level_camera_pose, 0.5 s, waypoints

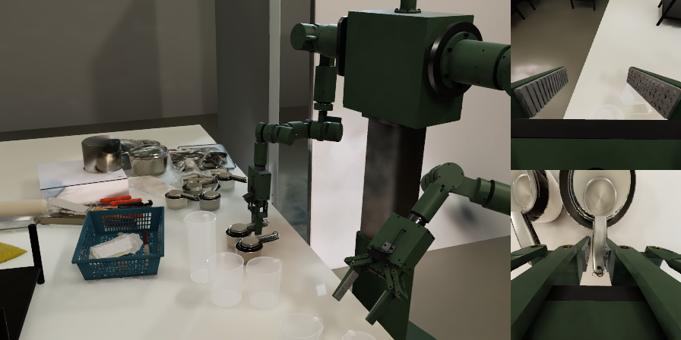R 4 812 1644, -5 100 -2, -42 0 91, 18. L 189 623 899, -62 68 -40, -54 1 84, 85. Base. Camera 862, 0 34 94, 100 0 0
R501703661495600498458500591018 L547656475438568460446501584085 B500500500

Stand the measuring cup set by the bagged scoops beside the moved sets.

R501703661495600498458500591042
